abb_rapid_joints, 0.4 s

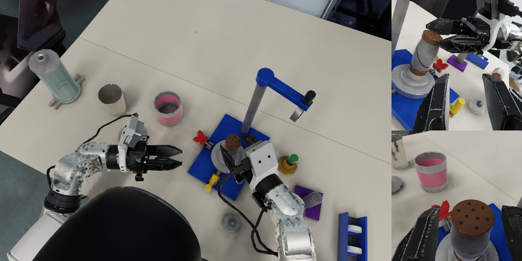R joints -37 -35 24 -11 39 29 24, 326 8 121, 47 85 -25, 87 -48 -1, 52. L joints -2 22 25 -33 -42 53 -56, 230 93 135, 51 -86 0, -75 -45 50, 29. Camera 92 -37 697, 34 21 -92, 52 -85 0
T_ROB_R: MoveAbsJ [-37.1,-35.2,24.0,-11.3,38.5,28.7,24.4], vmax, fine, tool0;
T_ROB_R: g_MoveTo 51.9;
T_ROB_L: MoveAbsJ [-2.2,21.7,24.9,-33.4,-42.3,53.0,-56.2], vmax, fine, tool0;
T_ROB_L: g_MoveTo 29.0;

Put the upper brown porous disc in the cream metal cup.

T_ROB_R: MoveAbsJ [-37.1,-34.8,24.5,-10.7,37.7,28.0,24.3], vmax, fine, tool0;
T_ROB_R: g_MoveTo 46.1;
T_ROB_L: g_MoveTo 28.2;
